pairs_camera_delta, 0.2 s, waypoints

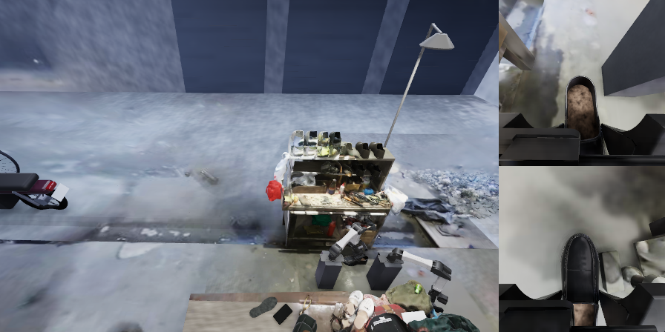R 1480 1220 2039, -21 96 19, -97 -23 10, 71. L 1066 913 2360, 62 70 36, -3 48 -88, 72. Camera 1946, 0 -81 -59

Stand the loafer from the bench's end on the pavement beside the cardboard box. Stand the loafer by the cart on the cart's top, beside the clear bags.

R: position x=+21 y=-37 z=-15 rotation rx=-2.3 ry=-4.0 rz=-3.4 grip=-40 | L: position x=-5 y=-38 z=-21 rotation rx=+0.0 ry=-3.7 rz=+2.4 grip=-40
